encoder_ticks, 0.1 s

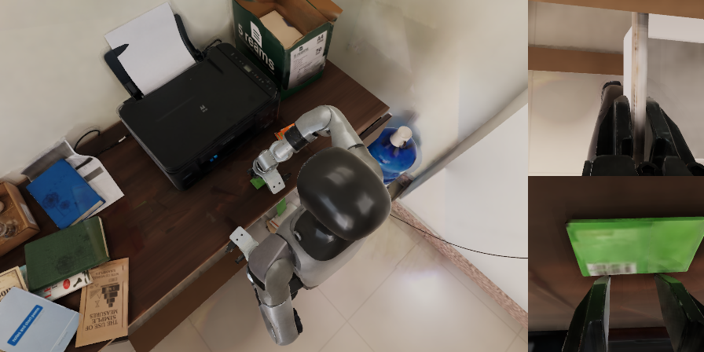R joints -92 -30 108 -1 -25 3 50, 286 -30 13, 31 1 -95, -3 100 0, 32. L joints 32 16 -16 -36 -39 48 34, 113 130 -65, 46 -2 -89, 14 -99 9, 7. Camera -69 200 896, 34 -25 -91, -58 -81 0
997,1703,3278,2039,1764,2086,2614,32,2407,2236,1870,1641,1607,2595,2439,7

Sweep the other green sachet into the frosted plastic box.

997,1695,3266,2018,1813,2049,2627,32,2407,2236,1870,1641,1607,2595,2439,0
